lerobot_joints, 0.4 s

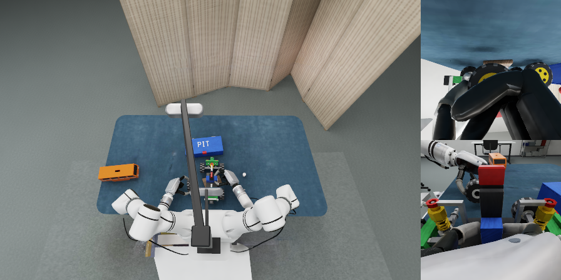R joints 23 -109 -3 -89 -71 71 1, 282 -38 82, 4 94 -32, 100 -4 0, 29, tips -1 93 126, -16 119 151, -14 79 81, -30 80 71, -46 83 61. L joints -27 -107 26 -88 63 93 -5, 246 132 58, 10 -90 -42, 99 12 0, 66, tips 3 78 137, 18 139 150, 18 80 81, 34 81 71, 54 79 71. Camera -100 -13 1288, 48 0 -88, -2 -100 -1
{"right_j1.pos": 23.5, "right_j2.pos": -108.9, "right_j3.pos": -2.6, "right_j4.pos": -88.6, "right_j5.pos": -71.4, "right_j6.pos": 70.7, "right_j7.pos": 0.6, "right_grip.pos": 30, "right_thumb_x.pos": -1.4, "right_thumb_y.pos": 93.1, "right_thumb_z.pos": 125.8, "right_index_x.pos": -16.1, "right_index_y.pos": 119.3, "right_index_z.pos": 151.4, "right_middle_x.pos": -13.9, "right_middle_y.pos": 79.3, "right_middle_z.pos": 80.9, "right_ring_x.pos": -30.3, "right_ring_y.pos": 79.7, "right_ring_z.pos": 70.7, "right_little_x.pos": -45.8, "right_little_y.pos": 83.0, "right_little_z.pos": 61.0, "left_j1.pos": -27.0, "left_j2.pos": -106.6, "left_j3.pos": 25.6, "left_j4.pos": -88.3, "left_j5.pos": 63.2, "left_j6.pos": 92.9, "left_j7.pos": -5.2, "left_grip.pos": 70, "left_thumb_x.pos": 2.9, "left_thumb_y.pos": 78.2, "left_thumb_z.pos": 136.6, "left_index_x.pos": 18.2, "left_index_y.pos": 138.8, "left_index_z.pos": 150.4, "left_middle_x.pos": 17.9, "left_middle_y.pos": 79.8, "left_middle_z.pos": 81.4, "left_ring_x.pos": 33.5, "left_ring_y.pos": 80.8, "left_ring_z.pos": 70.7, "left_little_x.pos": 54.4, "left_little_y.pos": 79.4, "left_little_z.pos": 71.0}

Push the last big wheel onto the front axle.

{"right_j1.pos": 23.5, "right_j2.pos": -108.9, "right_j3.pos": -2.6, "right_j4.pos": -88.6, "right_j5.pos": -71.4, "right_j6.pos": 70.7, "right_j7.pos": 0.6, "right_grip.pos": 0, "right_thumb_x.pos": -1.4, "right_thumb_y.pos": 93.1, "right_thumb_z.pos": 126.0, "right_index_x.pos": -16.1, "right_index_y.pos": 118.6, "right_index_z.pos": 151.2, "right_middle_x.pos": -13.9, "right_middle_y.pos": 79.3, "right_middle_z.pos": 80.9, "right_ring_x.pos": -30.3, "right_ring_y.pos": 79.7, "right_ring_z.pos": 70.6, "right_little_x.pos": -45.9, "right_little_y.pos": 82.9, "right_little_z.pos": 61.1, "left_j1.pos": -26.9, "left_j2.pos": -108.4, "left_j3.pos": 29.8, "left_j4.pos": -87.8, "left_j5.pos": 67.3, "left_j6.pos": 93.3, "left_j7.pos": -3.3, "left_grip.pos": 21, "left_thumb_x.pos": 2.9, "left_thumb_y.pos": 78.1, "left_thumb_z.pos": 136.6, "left_index_x.pos": 18.1, "left_index_y.pos": 139.4, "left_index_z.pos": 150.4, "left_middle_x.pos": 17.9, "left_middle_y.pos": 79.8, "left_middle_z.pos": 81.4, "left_ring_x.pos": 33.5, "left_ring_y.pos": 80.9, "left_ring_z.pos": 70.6, "left_little_x.pos": 54.3, "left_little_y.pos": 79.4, "left_little_z.pos": 70.9}
